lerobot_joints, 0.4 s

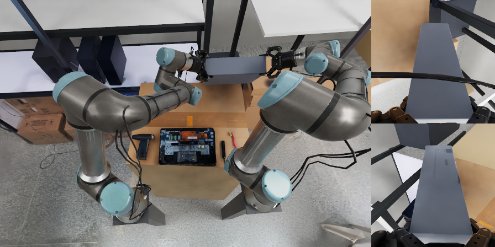R joints 47 -81 103 -96 -39 -150, 583 -375 255, 39 69 -61, -86 5 -50, 87. L joints 51 -66 103 -175 -112 56, 600 -131 243, 31 -73 -60, 87 -2 48, 87. Camera -143 40 1021, 48 -2 -88, -7 -100 -2
{"right_j1.pos": 47.4, "right_j2.pos": -80.9, "right_j3.pos": 103.1, "right_j4.pos": -95.6, "right_j5.pos": -39.1, "right_j6.pos": -149.9, "right_grip.pos": 99, "left_j1.pos": 51.4, "left_j2.pos": -66.3, "left_j3.pos": 102.5, "left_j4.pos": -175.4, "left_j5.pos": -112.2, "left_j6.pos": 55.6, "left_grip.pos": 99}

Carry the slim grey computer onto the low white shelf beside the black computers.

{"right_j1.pos": 52.3, "right_j2.pos": -78.1, "right_j3.pos": 95.0, "right_j4.pos": -92.6, "right_j5.pos": -41.2, "right_j6.pos": -141.2, "right_grip.pos": 75, "left_j1.pos": 55.9, "left_j2.pos": -65.9, "left_j3.pos": 95.1, "left_j4.pos": -163.5, "left_j5.pos": -118.0, "left_j6.pos": 56.8, "left_grip.pos": 75}
